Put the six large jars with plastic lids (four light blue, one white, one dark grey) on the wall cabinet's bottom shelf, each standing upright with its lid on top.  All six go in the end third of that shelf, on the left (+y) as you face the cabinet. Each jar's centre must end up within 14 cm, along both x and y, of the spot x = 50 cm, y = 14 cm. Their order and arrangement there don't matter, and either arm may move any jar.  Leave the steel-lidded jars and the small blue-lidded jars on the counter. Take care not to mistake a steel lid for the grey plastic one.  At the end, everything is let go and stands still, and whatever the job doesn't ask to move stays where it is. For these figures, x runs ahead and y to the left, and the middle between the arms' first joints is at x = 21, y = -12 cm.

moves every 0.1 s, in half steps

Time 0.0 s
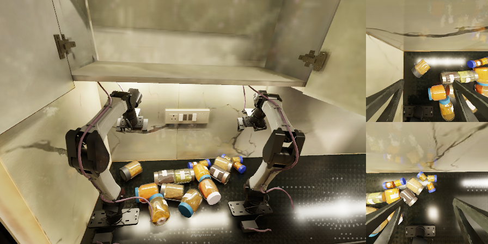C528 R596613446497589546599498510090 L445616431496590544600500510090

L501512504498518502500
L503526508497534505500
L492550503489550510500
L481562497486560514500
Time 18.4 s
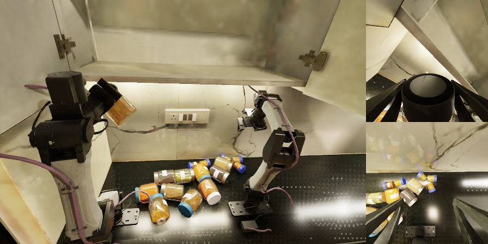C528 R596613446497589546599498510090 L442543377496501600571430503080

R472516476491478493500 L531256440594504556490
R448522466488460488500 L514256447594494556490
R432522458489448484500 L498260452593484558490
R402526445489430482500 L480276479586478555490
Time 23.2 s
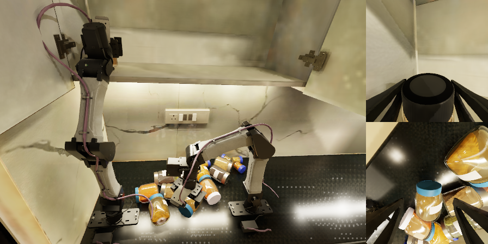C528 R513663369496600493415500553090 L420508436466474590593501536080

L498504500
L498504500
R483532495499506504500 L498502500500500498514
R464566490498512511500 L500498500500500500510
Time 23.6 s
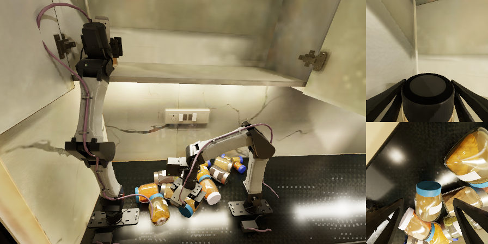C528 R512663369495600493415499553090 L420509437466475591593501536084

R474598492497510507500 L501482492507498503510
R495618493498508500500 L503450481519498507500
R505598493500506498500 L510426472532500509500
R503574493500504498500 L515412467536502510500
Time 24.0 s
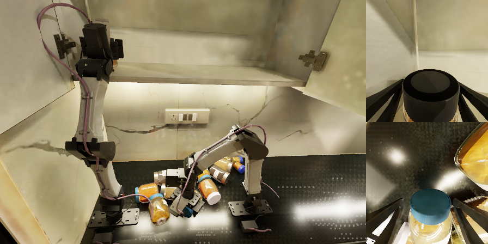C528 R513678368497600493417502555090 L419510437464477591593502537089

R495540495 L519410456538502512500
R495524495 L521410444541504514500
R500510498500502502460 L520420446537504514500
R502504500502502502460 L516426449534504513500
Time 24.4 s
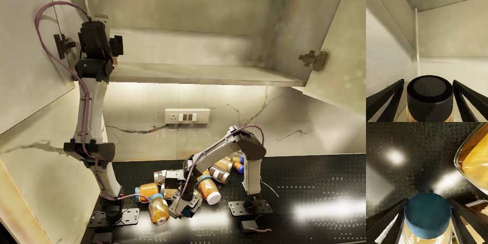C528 R512680368496600493417501556074 L421505433465470589593502537089

R504504499502500500460 L514432461530504509500
R504506499502502500460 L513448478523504506500
R504506499502502500460 L514456486519504507500
R504506499 L514456486519504507500
R504506499 L514456486519504507500
R504506499 L512456484519504507500
R504506499 L512456484519504507500
R504504499 L512456484519504507500
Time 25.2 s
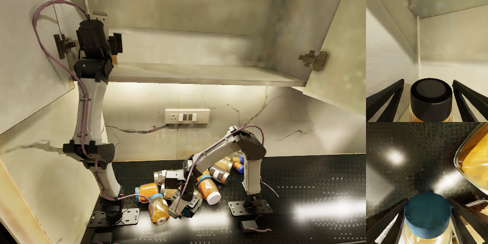C528 R512680368496600493417501556074 L421503432465467588593502537089

R504504499 L514456484519504507500
R504504499 L514456484519504507500
R504504499 L512458484519504505500
R504504499 L512460484519504505500
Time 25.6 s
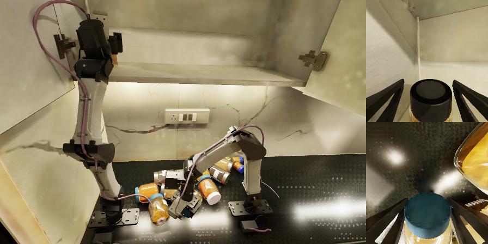C528 R512680368496600493417500556074 L421503432466466588593502537089

R504504499 L512460484517504505500
R504504499 L512462484517504505500
R504504499 L510464484517504505500
R504504499 L510466486515504504500
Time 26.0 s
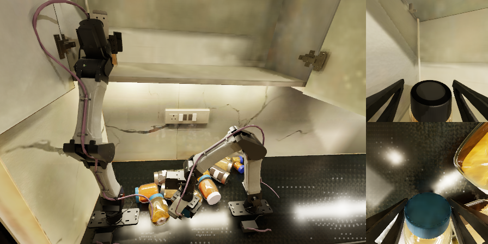C528 R512680368495600494417500556074 L421502432466465587593502537089

R504504499 L510466486515504504500
R504504499 L510466484515504504500
R504504499 L510470486515504504500
R504504499 L510472488513504504500
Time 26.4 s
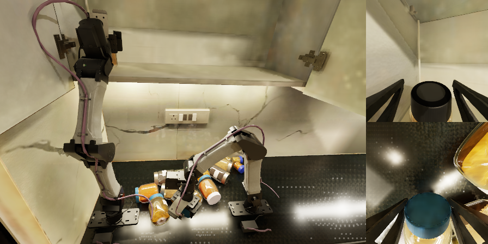C528 R512680368495600494417499556074 L421501431466465587593502537089

R502504500 L510472488513504504500
R504504499 L510470486513504504500
R502504500 L510470486515504504500
R502504500 L510470486513504504500
R504504499 L510472488513504504500
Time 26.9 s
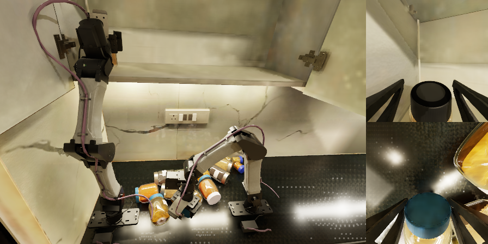C528 R512680368495600494417499556074 L421501431466465587593502537089

R502504500 L510470486513504504500
R504504499 L510472486513504504500
R502504500 L510472488513504504500
R502504500 L510472488513504504500
R504504499 L510472488513504504500
R506484499 L510472488513504504500
R510466498502500498490 L510472488513504504500
R518450497503500495490 L510472488513504504500
R526434496503500493490 L510474488513504504500
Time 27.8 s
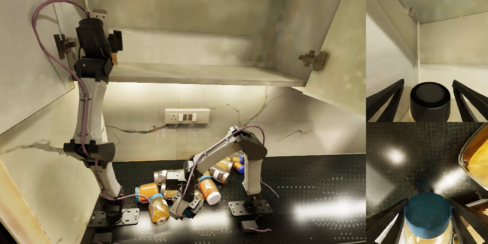C528 R514680367498600494417502556074 L422500431467463587593501537089

R518406489502490502490 L506476489511502504500
R508384485502478510490 L505484491509502503500
R500386449499446516490 L503490493
R501402421499416518490 L501494496
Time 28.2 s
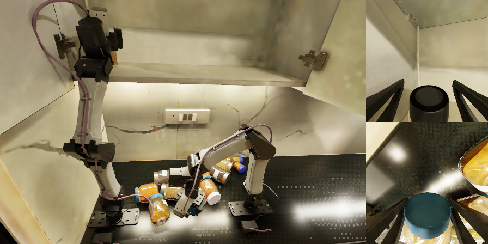C528 R517669362497600493410500544074 L422498431468460586593501536089

R510460399498400514490 L510500484497500505500
R515510394500398510490 L518506473491500508500
R514538423499420506490 L540502457490506514500
R508554448501440504490 L551498443493510519500
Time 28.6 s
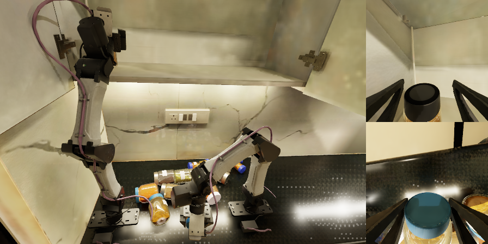C528 R522672346500600492400500499074 L428499429474461589595507530089

R496548478501466504490 L585496435494524525500
R485534492499480506490 L609496434495536531500
R481518497499490506490 L629508445492546536500
R482510499499492506490 L633520458490546540500
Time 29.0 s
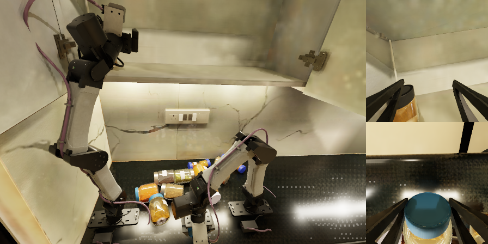C528 R524680345503600492401502490074 L450496417506459591598520502089

R484498501499496504490 L643542469487546545500
R487490504501498504490 L651558471486546551500
R493490505500498502517 L650570463488544553500
R497490507502498498517 L644576452491544554500
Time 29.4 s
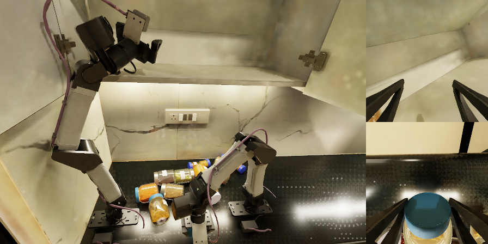C528 R524680345503600492401502490081 L477503408545468584586540470089

R505470505501496496516 L634588440495544556500
R513450504501496492500 L620590430497542555500
R509420503499504494500 L617604420501544557500
R500394500498510500500 L603604408503548554500
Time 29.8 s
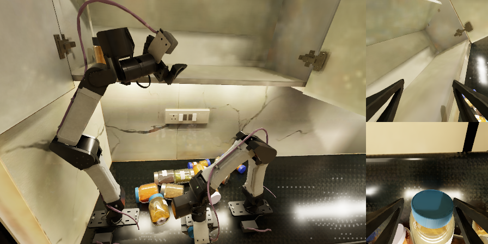C528 R526676345506600494401506490089 L501518394574486566559561447089

R492374540497548505500 L593618410505546554500
R493368580497582505500 L582622410505546554500
R508384624498612502500 L573632411505546554500
R522402646500628502500 L565632412503544554500
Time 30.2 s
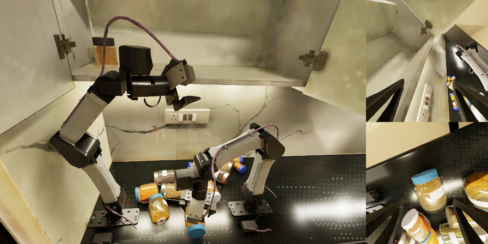C528 R524659358498600491404501529089 L516538379589510544523575437089

R542422647502630500500 L557644418503544556500
R552436647504632499500 L556650420503544556500
R562448644504632499500 L556668424502544561500
R565450637502634502500 L554674424502546562500
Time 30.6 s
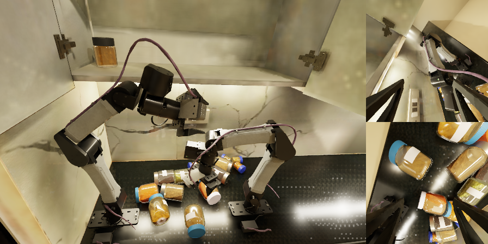C528 R530650381491599495445499584089 L525562366590537524485577438089

R568448633503632506500 L543672428500548563500
R568444629504632510500 L531672432500548561500
R571442626506632511500 L518668438498548561500
R573438624507632515500 L509666446498548559500
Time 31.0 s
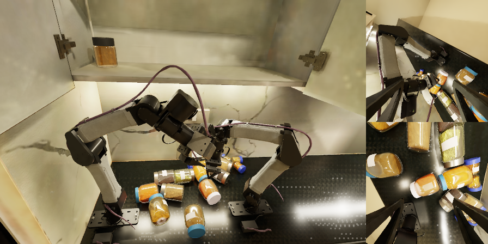C528 R541645402487599503513499599089 L531590356576565505448566446089

R579436621511628516500 L502666451496550559500
R586436616513626518500 L497672454494550560500
R581446596512608514500 L488670461493550558500
R572452581512590512500 L482670464491550556500
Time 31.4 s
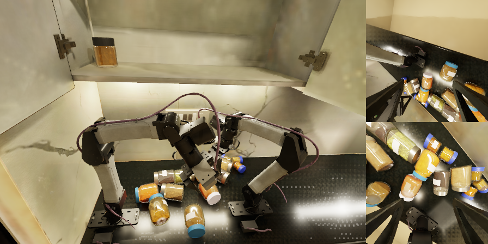C528 R554639418487598514569499572089 L531617349551585488419543461089

R552458558511564508500 L477668469489550555500
R540462544511546508500 L473666472486550553500
R519470531511526506500 L480666479487544545500
R506478523509512505500 L485664482486540539500
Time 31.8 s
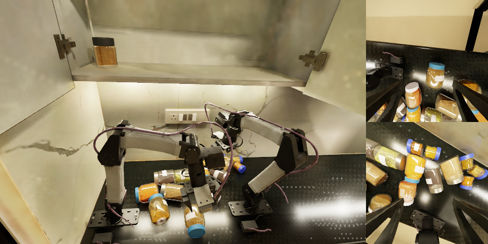C528 R559638423488598517584501555089 L528645346522594475404517480089

R501478518509506505500 L486642488486528529500
R501478516509504503500 L487620492489520522500
R501478516509504503500 L483584495490512514500
R501478518511502502500 L481562495494506511500
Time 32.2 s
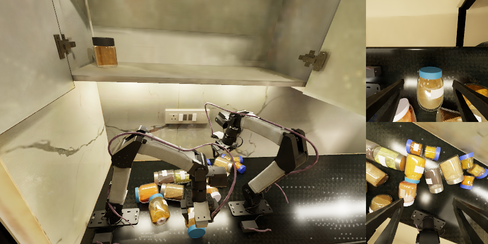C528 R559638423488598517584501554089 L526663344508595471401505490089

R503478518511502502500 L480530501496500511500
R501478518509502503500 L479508506500496512500
R501478518509502503500 L481500505500496510500
R501478516509502503500 L481500505498496511500
R501478516511502502500 L481500505500496510500
R501478518511502502500 L481500505500496510500
R503478518511502502500 L481500505500496510500
R503478518511502502500 L481500505500496510500
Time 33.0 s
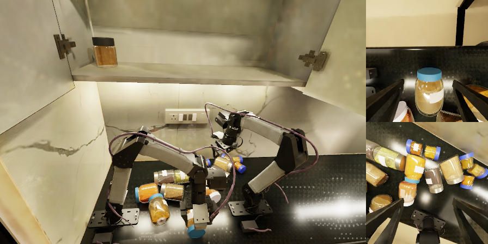C528 R559638423489598516584501554089 L525665344507595470401505490089

R501478518509502503500 L481500505500496510500
R501478516509502503500 L483500505499496508500
R501478516509502503500 L488500504499498506500
R501478516511502502500 L494498503
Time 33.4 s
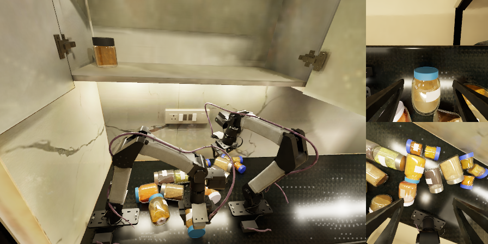C528 R559638423489598516584501554089 L523665345504595470401501489089

R501478518511502502500 L496498501
R503478518511502502500
R503478518509502503500
R503478518509502503500
R501478516511502502500 L520506501499500496500
R501478516511502502500 L541514501500500490500
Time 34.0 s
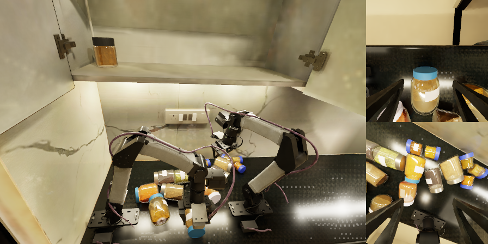C528 R559638423489598516584501554089 L523666345504595470401501489089

R501478518511502502500 L545540501501500492500
R503478518511502502500 L540564499499500494500
R503478518509502503500 L520586499500500498500
R503478518509502503500 L502598500500500502500
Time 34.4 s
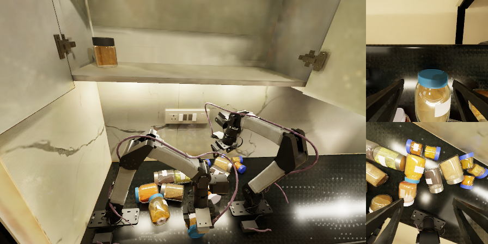C528 R559638423489598516584501554089 L527674345505595470401501489089

R501478518511502502500 L489588498499500504500
R501478516511502502500 L494572499
R501478518511502502500 L502540498500500498500
R503478518509502503500 L506520499
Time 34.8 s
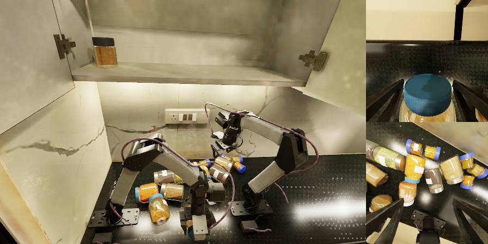C528 R559638423489598516584501554089 L525683345502595470401499489089

R503478518511502502500 L504506497500500498460
R501478516511502502500 L500500498500502500460
R501478516511502502500 L500502498500502500460
R503478518509502503500 L500502498500502500460
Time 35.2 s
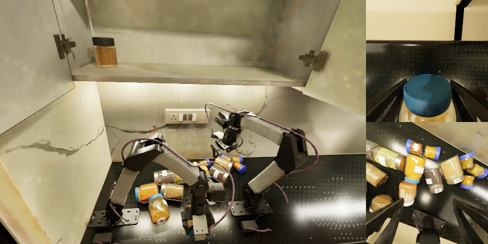C528 R559638423489598516584501554089 L525683345502595470401499489078

R503478518511502502500 L500502498500502500460
R503478518511502502500
R501478516511502502500
R503478518509502503500
R503478518511502502500
R503478518511502502500
R501478516511502502500
R501478516511502502500
R501478518511502502500
R503478518509502503500
R503478518511502502500
R503478518511502502500 L500478500
R501478516511502502500 L500456500
R503478518511502502500 L498436500500498500490
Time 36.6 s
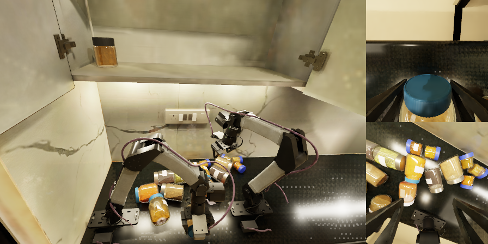C528 R559638423489598516584501554089 L524682345500595470401497490078

R503478518511502502500 L502418500
R503478518511502502500 L508388501500492490490
R501478516511502502500 L516360499499488482490
R501478518511502502500 L528324497499482468490
